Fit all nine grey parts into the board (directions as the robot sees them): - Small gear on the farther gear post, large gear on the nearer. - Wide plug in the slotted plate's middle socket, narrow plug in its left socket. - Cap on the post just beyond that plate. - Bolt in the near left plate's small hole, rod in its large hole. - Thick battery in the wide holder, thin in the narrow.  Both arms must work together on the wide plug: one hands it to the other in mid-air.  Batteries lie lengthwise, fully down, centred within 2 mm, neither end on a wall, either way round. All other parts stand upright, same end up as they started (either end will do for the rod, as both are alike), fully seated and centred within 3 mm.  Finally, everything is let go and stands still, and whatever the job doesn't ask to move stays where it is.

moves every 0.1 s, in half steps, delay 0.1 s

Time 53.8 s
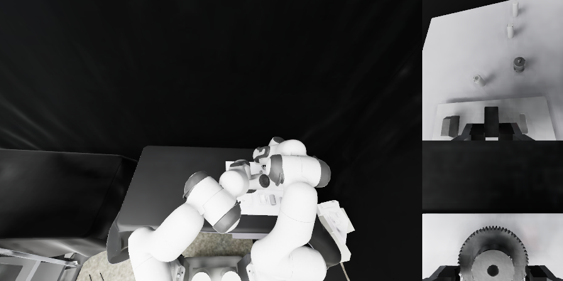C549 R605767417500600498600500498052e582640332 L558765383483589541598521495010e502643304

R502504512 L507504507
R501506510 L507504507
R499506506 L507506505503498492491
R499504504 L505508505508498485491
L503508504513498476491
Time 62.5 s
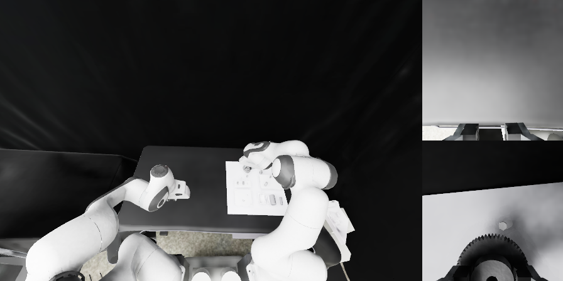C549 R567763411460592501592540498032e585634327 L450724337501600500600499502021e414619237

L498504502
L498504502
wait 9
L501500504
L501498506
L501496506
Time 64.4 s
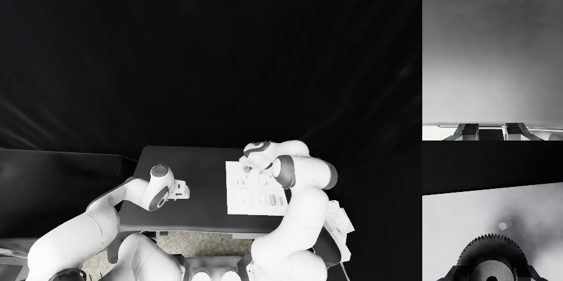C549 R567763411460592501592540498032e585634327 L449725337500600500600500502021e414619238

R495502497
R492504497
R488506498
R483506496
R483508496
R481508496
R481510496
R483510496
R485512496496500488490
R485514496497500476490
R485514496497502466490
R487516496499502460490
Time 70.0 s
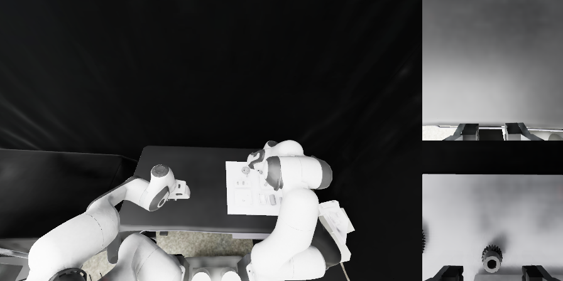C549 R593763406501600500600499499047e576631325 L450725337500600500600500503021e414619238

hold
hold
hold
hold
hold
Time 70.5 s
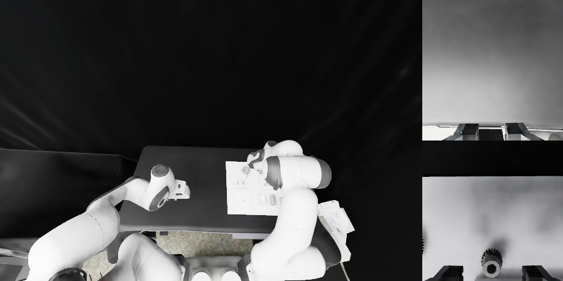C549 R593763407501600500600499498047e575631326 L450725337500600500600500503021e414619238

hold
hold
hold
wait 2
R500508498500500500488
R500516498500500500488
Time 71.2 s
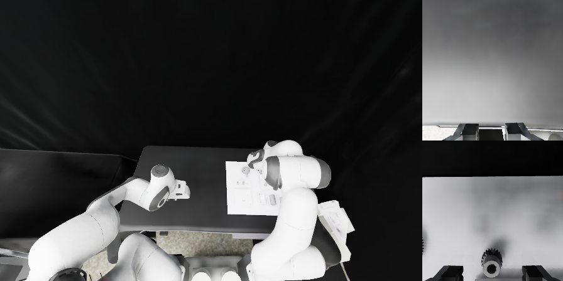C549 R593763407501600500600499497042e575631326 L450725337500600500600500503021e414619238

R500522498
R498524498500498500505
R498526500
R498524502
R499518504
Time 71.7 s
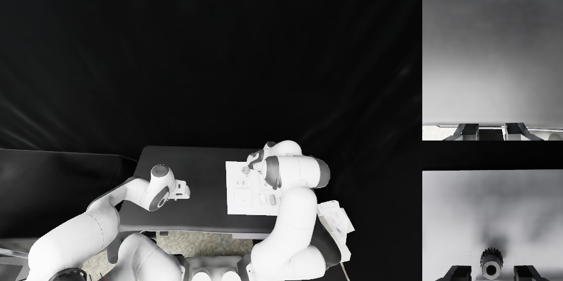C549 R593766406501600499600499497034e575632327 L450725337500600500600500503021e414619238

R499514506
R497510506
R497508506
R497506506
R497508506
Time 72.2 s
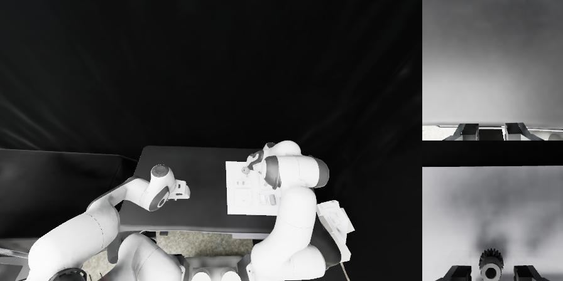C549 R593767406501600499600499497034e575633327 L450725337500600500600500503021e414619238

R497506506
R499506504
R498504502
hold
hold
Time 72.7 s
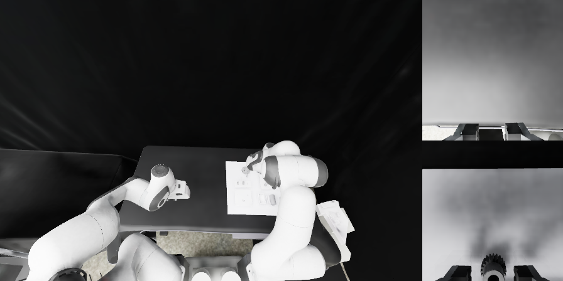C549 R592768406501600500600499498034e575634328 L450725337500600500600500503021e414619238

hold
hold
hold
hold
hold
hold
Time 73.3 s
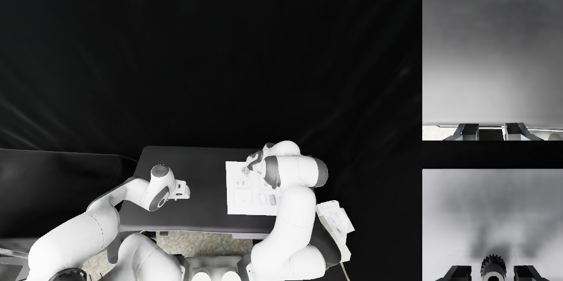C549 R592768407501600500600499498034e575634328 L450725337500600500600500503021e414619238

hold
hold
hold
R500498500500500500467
R500498500500500500467
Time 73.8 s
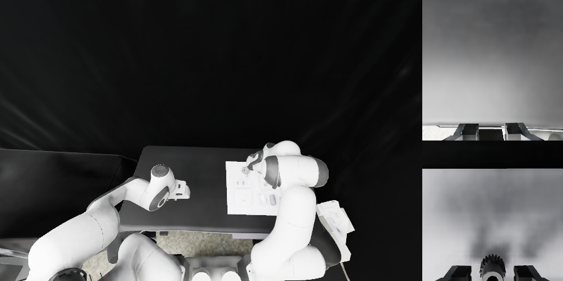C549 R592768407501600500600499498025e576634328 L450725337500600500600500503021e414619238

R500498500500500500484
R500498500500500500486
R500498500500500500486
R500498500500500500486
R500486500
R500476498
R498464498498500502490
R494456499499502504490
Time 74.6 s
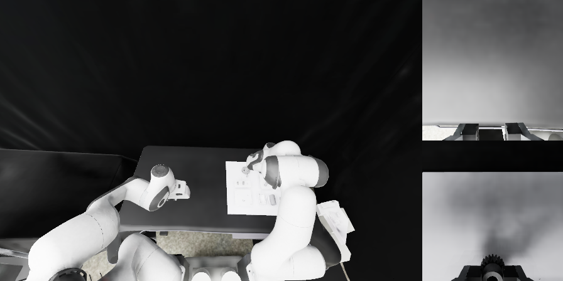C549 R592767407501600501600499498015e576633328 L450725337500600500600500503021e414619238

R478450503498500512490
R463448509499500520490
R442452520498500533490
R429458528497500541490
R446472521496500531490
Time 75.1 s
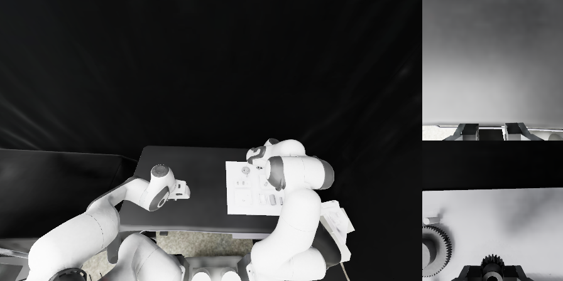C549 R586759410489599502599511498015e577630325 L450725337500600500600500503021e414619238

R447482523498498531490
R445492524498500531490
R456498518497498525490
R460508518497498523490
R464516519497500523490
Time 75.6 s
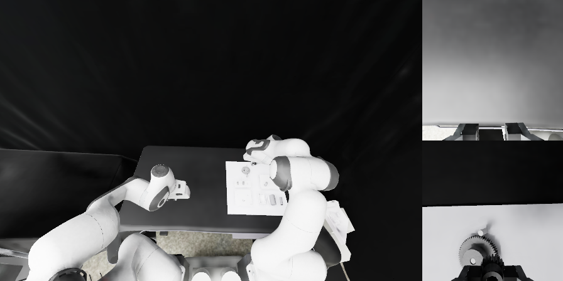C549 R576754415471596503596530498015e581630324 L450725337500600500600500503021e414619238

R468528516497500521490
R474536516496500517490
R481534511495498511490
R489534512495498507490
R493532511495498505490
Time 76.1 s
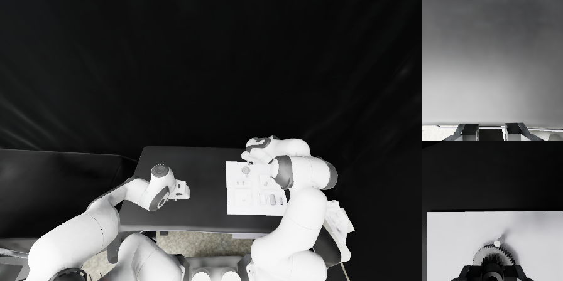C549 R571757417462592503592538498015e583633327 L450725337500600500600500503021e414619238

R495526511
R495526509
R495526509
R497526506
R497526506
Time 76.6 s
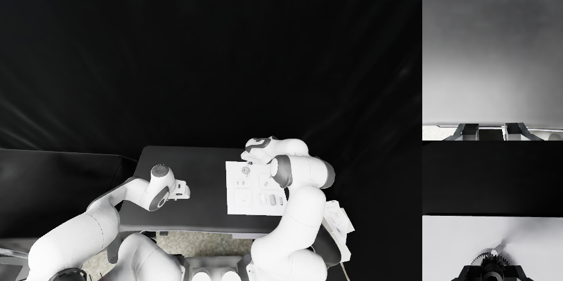C549 R571760419461592502592539498015e584636329 L450725337500600500600500503021e414619238

R497524506
R497522506
R497518505
R496516503
R496514501
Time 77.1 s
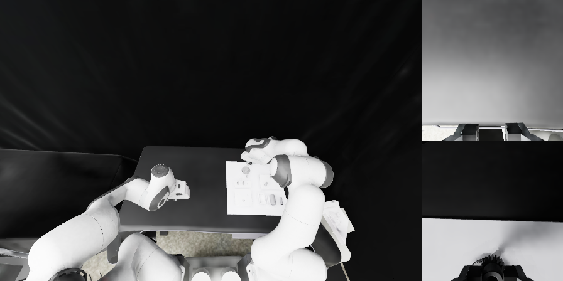C549 R571762420460592502592540498015e584638330 L450725337500600500600500503021e414619238

R496512501
R496510501
R498508500
R498504500
hold
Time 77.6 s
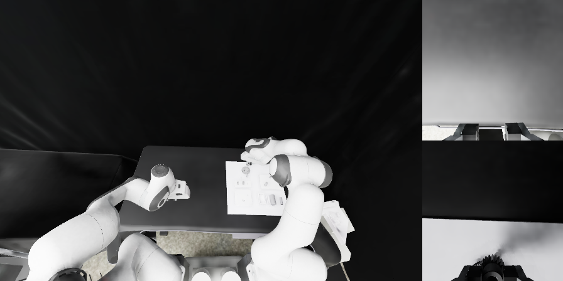C549 R571763420459591501591541498015e584639331 L450725337500600500600500503021e414619238

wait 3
R496502499
R490504499
R488504498
R486506498
R486506498
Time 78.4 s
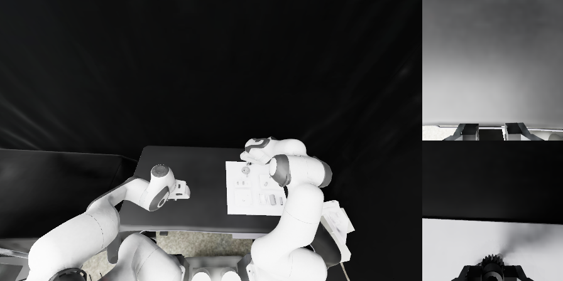C549 R570763420459591501591541498015e584639332 L450725337500600500600500502021e414619238

R483508496
R485508496
R485510496
R485512496500500486490
R486514498500500474490
R488514498499502464490
R488514498500504458490
R490518497502504455490
R492520497502504455490
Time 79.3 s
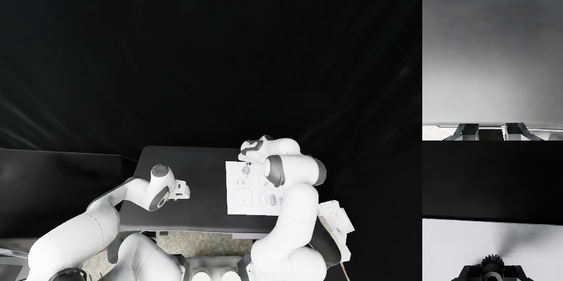C549 R570764420474597498597526500015e578639332 L450725337500600500600500502021e414619238

R494522497504504457490
R496524499504506457490
R498526498504506469490
R498524498504504481490
R500520498503504492490
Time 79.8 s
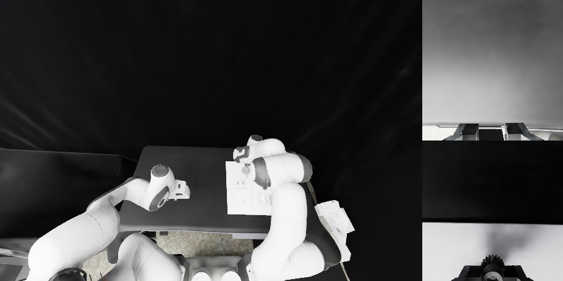C549 R569767420498600498600502500015e566639333 L450725337500600500600500502021e414619238

R500518498503504495490
R500512500504506497490
R500514500504506497490
R500510500504506497490
R500508502504506497490
R500508500504506497490
R500508500504506497490
R500508500504504497490
R500508500504504497490
R500508500504504497490
R500508500504504497490
R500508500
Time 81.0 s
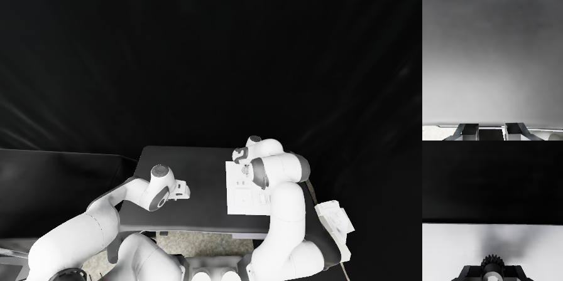C549 R569768420499600499600501499015e565640333 L450725337500600500600500502021e414619238

R500508500
R500502500502502498518
R500496500500500500518
R500484500500500500517
R500472500
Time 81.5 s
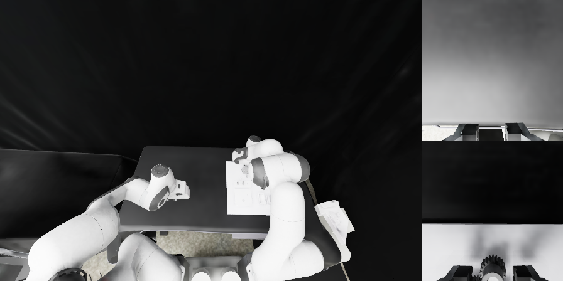C549 R569768420500600499600500499033e565640333 L450725337500600500600500502021e414619238

R500460500
R500448500
R500440482
R499436466
R498444430
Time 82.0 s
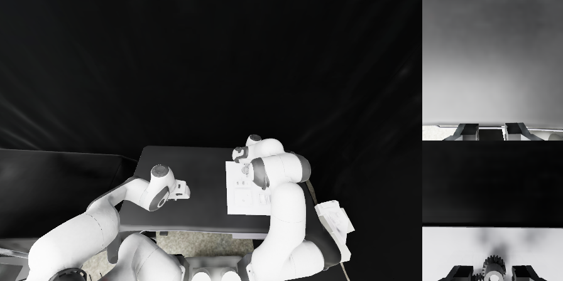C549 R568765421499600500600501499031e565638332 L450725337500600500600500502021e414619238

R496454398498502498500
R496468383
R496476383502504498500
R498494399
R500508413
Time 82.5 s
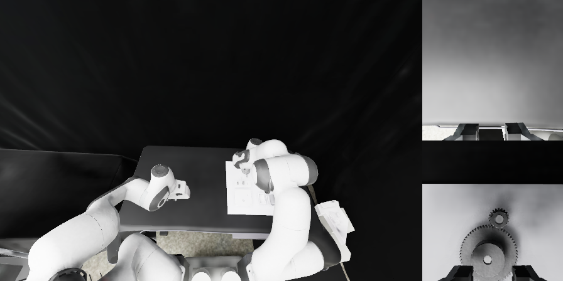C549 R567763408500600499600500499031e565631325 L450725337500600500600500502021e414619238

R502504441
R503496463
R501486480
R502480488
R501478490
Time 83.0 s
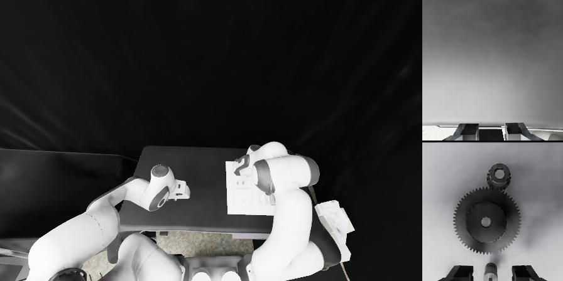C549 R567766400500600499600500499031e565629323 L450725337500600500600500502021e414619238

R501480490
R501484490
R501490492
R501498496
hold
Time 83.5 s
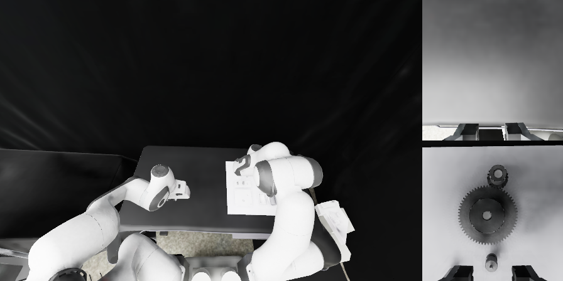C549 R567763399500600500600500498031e565627321 L450725337500600500600500502021e414619238

R502506502
R503506504
R503506504
R503506504
R501506504
R501506504
R501506504
R501506504
R501504504
R501504504
R501502504
R501500506
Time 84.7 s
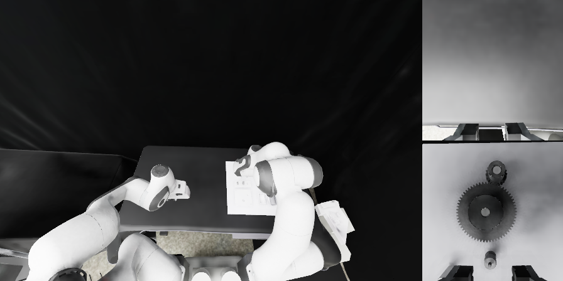C549 R567763398500600500600500498031e565627321 L450725337500600500600500502021e414619238

R499500506
R499500504
hold
hold
hold
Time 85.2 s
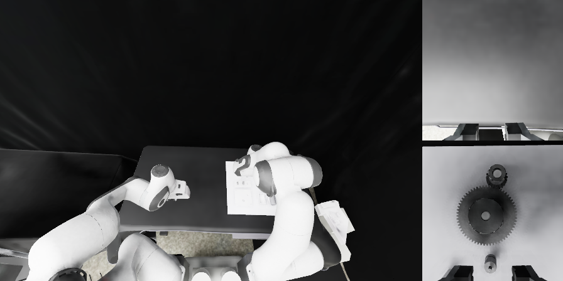C549 R567763399500600500600500498031e565628322 L450725337500600500600500502021e414619238

hold
R500510498
R497522496
R497528496
R496530499
R496524501
R494520503
R492514503
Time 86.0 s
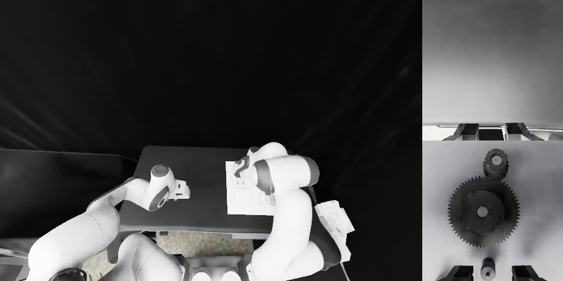C549 R567768398501600499600499498031e565630324 L450725337500600500600500502021e414619238

R492512501
R492508501
R492506501
R492502501
R492500501
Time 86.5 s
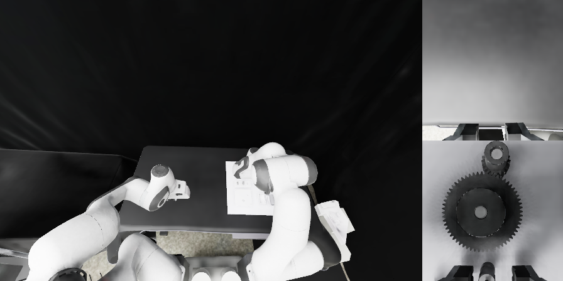C549 R568770398502600499600498498031e564631325 L450725337500600500600500502021e414619238

R492500501
R492500501
R494500501
hold
hold
hold
